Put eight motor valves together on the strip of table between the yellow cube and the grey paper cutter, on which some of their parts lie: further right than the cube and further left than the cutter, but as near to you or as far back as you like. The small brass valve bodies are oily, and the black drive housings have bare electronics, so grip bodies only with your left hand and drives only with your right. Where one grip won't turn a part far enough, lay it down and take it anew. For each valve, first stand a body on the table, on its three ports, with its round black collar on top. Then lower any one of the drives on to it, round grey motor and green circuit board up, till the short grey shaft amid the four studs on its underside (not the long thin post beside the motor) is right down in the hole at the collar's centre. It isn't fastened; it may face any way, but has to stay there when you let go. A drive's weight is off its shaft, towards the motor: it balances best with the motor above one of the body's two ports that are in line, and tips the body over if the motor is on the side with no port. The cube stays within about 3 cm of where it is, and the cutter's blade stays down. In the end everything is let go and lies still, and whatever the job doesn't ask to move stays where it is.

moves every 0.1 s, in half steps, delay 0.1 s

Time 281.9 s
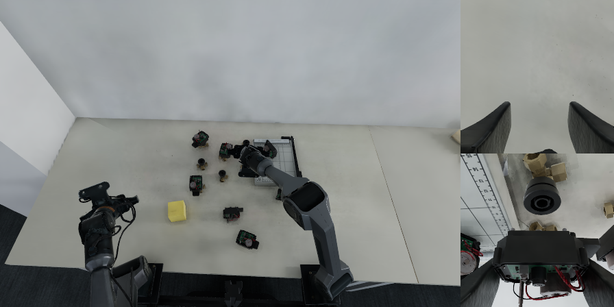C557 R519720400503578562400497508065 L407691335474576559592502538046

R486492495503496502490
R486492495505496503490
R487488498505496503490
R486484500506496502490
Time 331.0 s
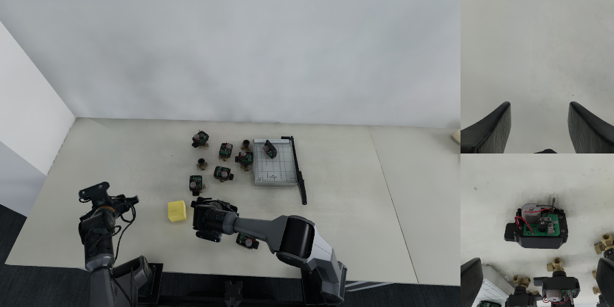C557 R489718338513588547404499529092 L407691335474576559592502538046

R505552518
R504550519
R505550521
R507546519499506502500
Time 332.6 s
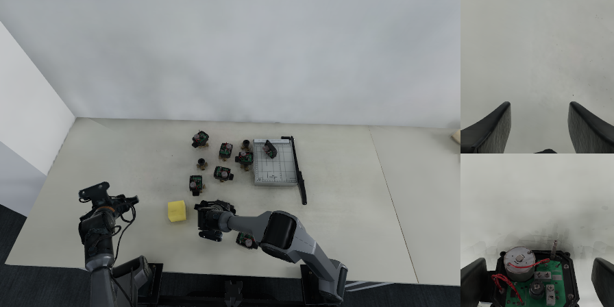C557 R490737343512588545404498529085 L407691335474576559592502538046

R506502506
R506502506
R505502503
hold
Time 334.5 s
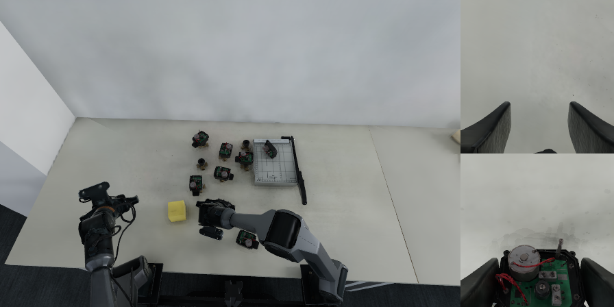C557 R491734343513590542406498534065 L407691335474576559592502538046

R508478484470532523490
R502478482472530524490
R496476481470530526490
R488470482472530527490
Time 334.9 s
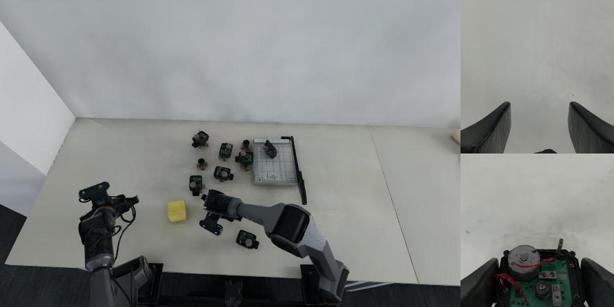C557 R494732341509597524415495553065 L407691335474576559592502538046

R484468484473530530490
R480464487474528531490
R476460489474528531490
R472454491475528534490
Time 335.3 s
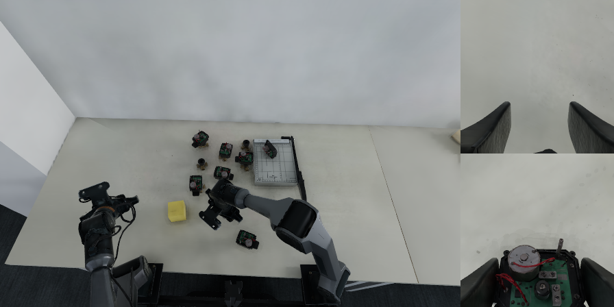C557 R494730339500600510426493567065 L407691335474576559592502538046

R470450494477528535490
R468448498477526538490
R467448499477526538490
R466452504478528536490
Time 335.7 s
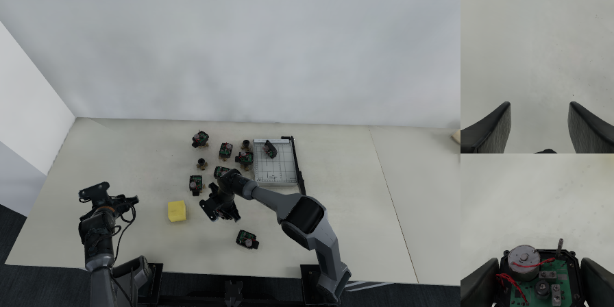C557 R491726339484599497441493580064 L407691335474576559592502538046

R467456506478528536490
R469458510478530536490
R471460514481530535490
R473460523483532537490
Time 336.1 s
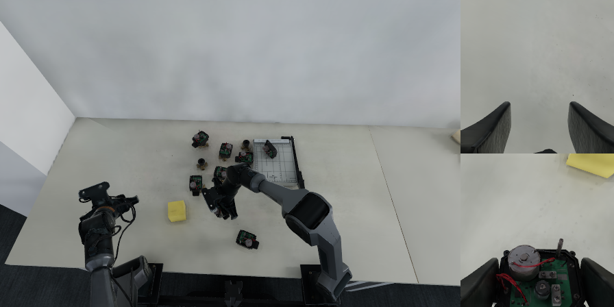C557 R488722341465593487459497591064 L407691335474576559592502538046

R474458528483532537490
R474454535485534536490
R476452539485534536490
R480452544487536534490
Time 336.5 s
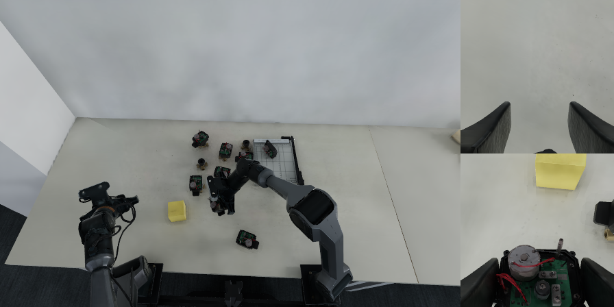C557 R486719345449585486476502597064 L407691335474576559592502538046

R484450549488536535490
R489450555489536534490
R491450559489536534490
R493452560492534530490
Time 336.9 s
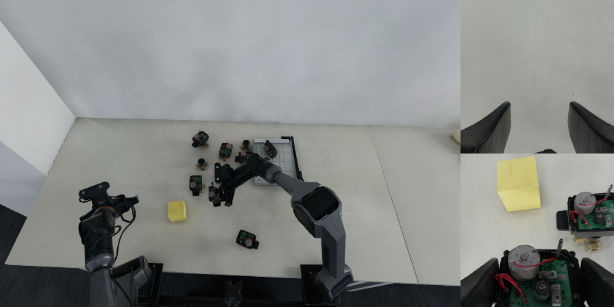C557 R485714354432574494500508600064 L407691335474576559592502538046

R493460553494530527490
R494466544494524523490
R494474530498516518490
R487480523499510512490
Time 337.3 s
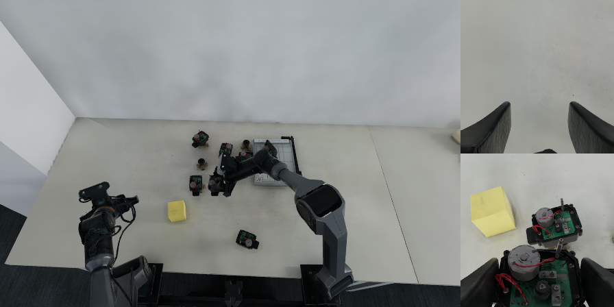C557 R485710363424565503516514598064 L407691335474576559592502538046

R482482519501506510490
R479484520502504508490
R479480520502504508490
R479478517503502509490
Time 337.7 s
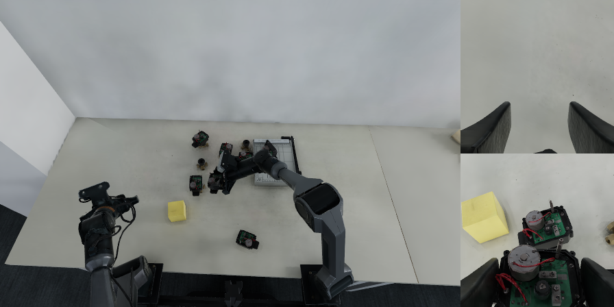C557 R485711365423564505519516597064 L407691335474576559592502538046

R476478515503500509490
R478476512503500507490
R480476508503500507490
R479476505503500507490
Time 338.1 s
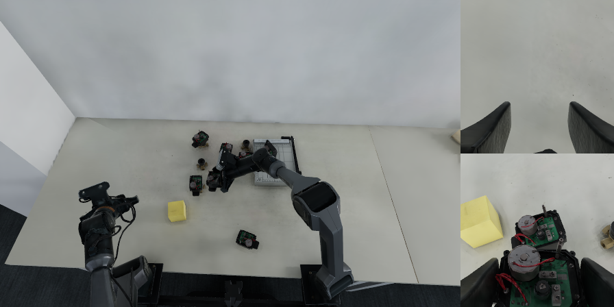C557 R483712367422563506520516597064 L407691335474576559592502538046

R482478505504500505490
R483478503504500505490
R484478502504498505490
R484478502504498505490
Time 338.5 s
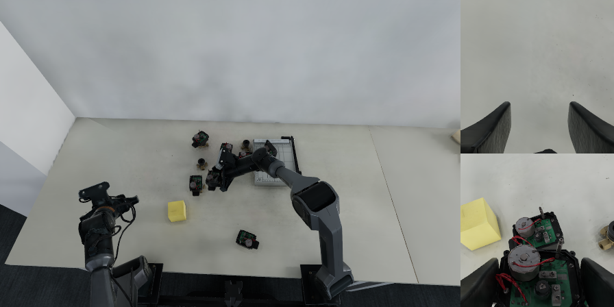C557 R483712368422563506521516597064 L407691335474576559592502538046

R486476500503498507490
R486476500503498507490
R488480499504498505490
R491484499
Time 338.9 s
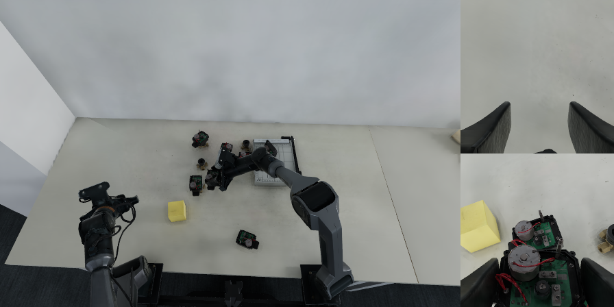C557 R482711369422562507520515597064 L407691335474576559592502538046

R494488498
R498490499
R498492499
R499494497
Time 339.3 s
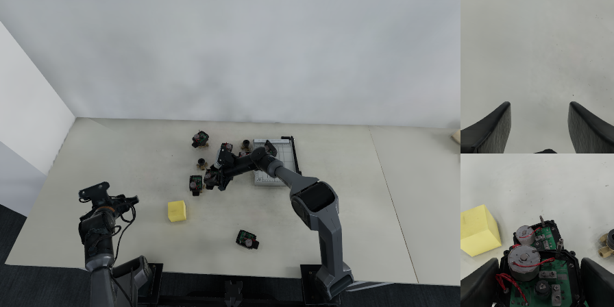C557 R481710369421561507520515597064 L407691335474576559592502538046

R501496498
hold
hold
hold
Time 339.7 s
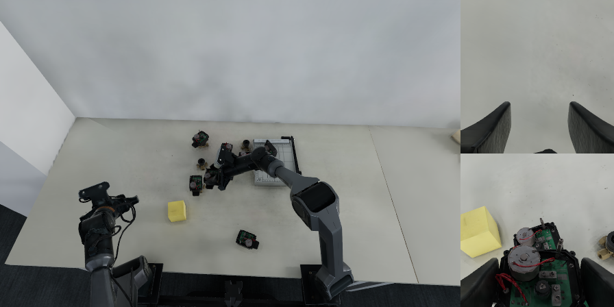C557 R481709369421561507520514597064 L407691335474576559592502538046

hold
R486504524502500501490
R473506551507500504490
R464512572508500506490
R462522578509500504490
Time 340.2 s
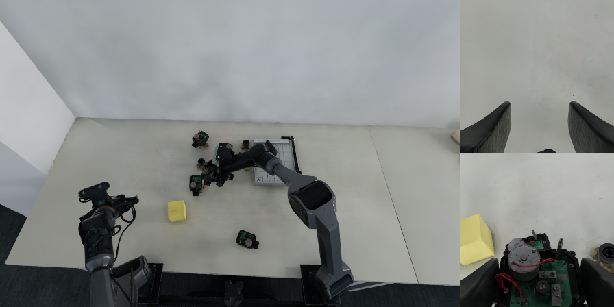C557 R478708374419558509519511598064 L407691335474576559592502538046

R465526573508502503490
R466530571509502504490
R467532570509502504490
R471532565509500504490
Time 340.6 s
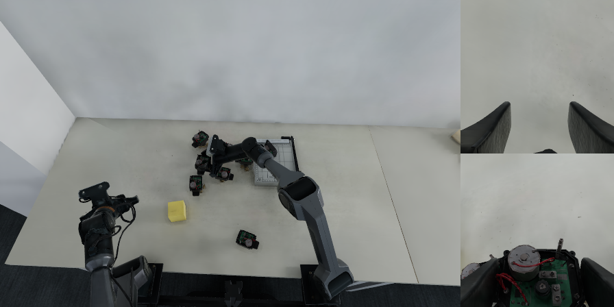C557 R471710386417554512518505598064 L407691335474576559592502538046

R482526541
R488528533504502501490
R489528531504502501490
R489528534504502501490
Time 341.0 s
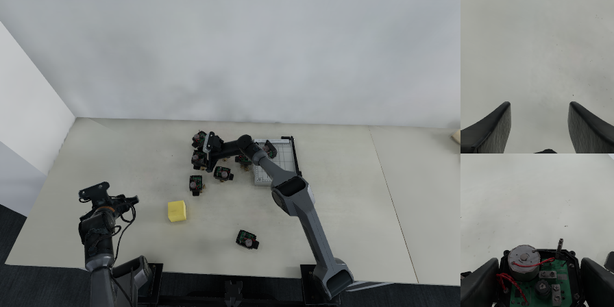C557 R467713393415551514517501598064 L407691335474576559592502538046

R492524526
R495526518503502499490
R498526513
R497528512
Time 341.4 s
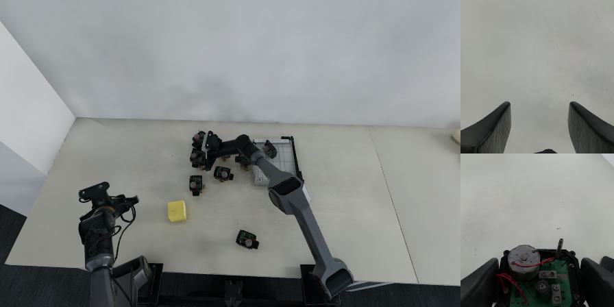C557 R465716396415550516518499598064 L407691335474576559592502538046

R497522512
R497522508
R498524506
R499522504
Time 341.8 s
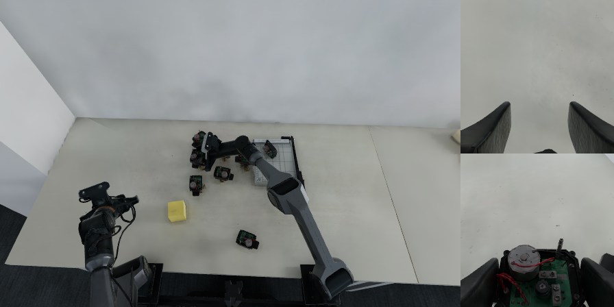C557 R465719397415550515517499598064 L407691335474576559592502538046

R501522506
R500518507
R502516508
R503516507
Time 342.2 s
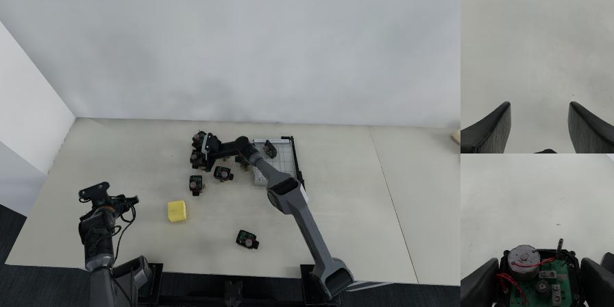C557 R465720397415550515517499599064 L407691335474576559592502538046

R503514507
R502514508
R501512506
R502510504
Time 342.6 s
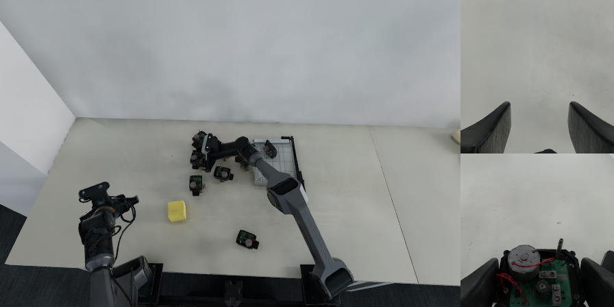C557 R465720397415550515517499599064 L407691335474576559592502538046

R501504503
hold
hold
hold
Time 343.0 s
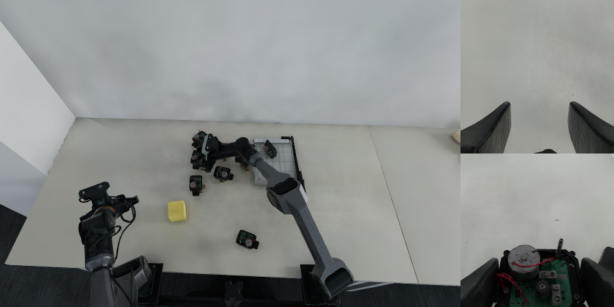C557 R465722398415550516518499598064 L407691335474576559592502538046

R501504498
R503506499
R503504499
hold
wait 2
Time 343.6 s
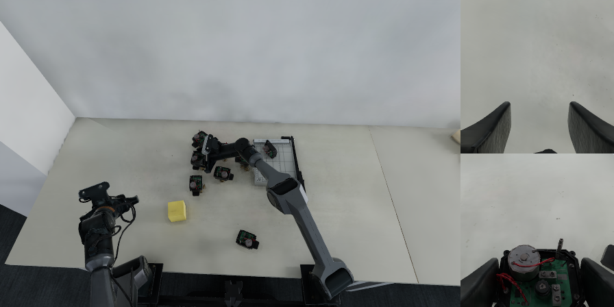C557 R465722397415550516518499598064 L407691335474576559592502538046

hold
R502500501
R502498504
hold
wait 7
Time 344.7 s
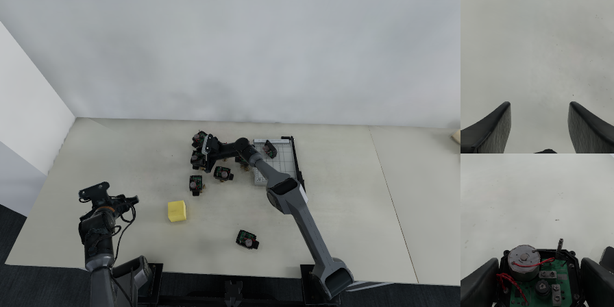C557 R465722398415550516518499598064 L407691335474576559592502538046

hold
R503504499
R506504499
R504504501
R504502501
R504500501
R504500501
R504502501
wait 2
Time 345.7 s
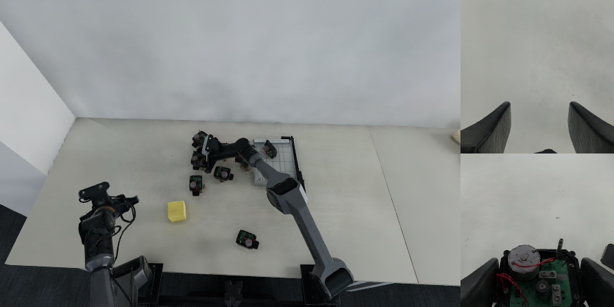C557 R465723398415551516518499598064 L407691335474576559592502538046

hold
R496498499
R492496497
R492496497
R492496497
R492496497
R491496496
R491496496
R492496497
R492496497
